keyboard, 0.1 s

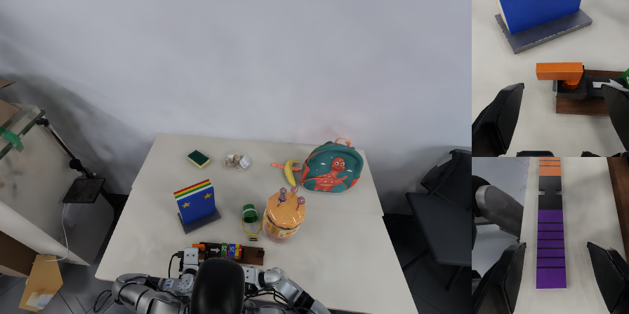R 36 994 219, -75 66 7, 9 0 100, 52. L -126 954 312, 7 53 85, 100 -3 -6, 67. Camera 1030, 2 77 64, 100 -3 0

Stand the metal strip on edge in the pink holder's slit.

L> d1
